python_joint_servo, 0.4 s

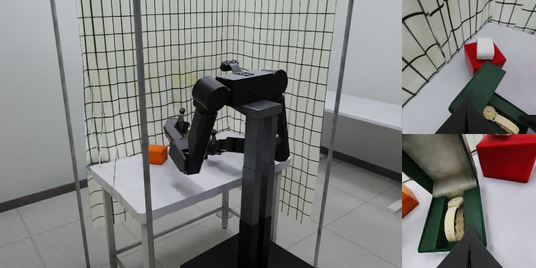R joints 6 8 48 -105 -29 -56 10, 340 -57 50, 88 2 -47, -15 -93 -33, 0. L joints 18 -2 -10 90 25 -47 -56, 455 -6 158, 43 -75 -50, -87 -49 -1, 0. Camera -1073 1159 834, 72 -61 -34, -64 -76 0
right.servo_j([0.098, 0.145, 0.838, -1.835, -0.502, -0.971, 0.168])
right.gripper.move(0.000)
left.servo_j([0.318, -0.037, -0.180, 1.577, 0.433, -0.815, -0.981])
left.gripper.move(0.000)

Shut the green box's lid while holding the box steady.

right.servo_j([0.101, 0.135, 0.846, -1.809, -0.502, -0.980, 0.177])
left.servo_j([0.195, -0.063, -0.168, 1.698, 0.447, -0.809, -1.006])
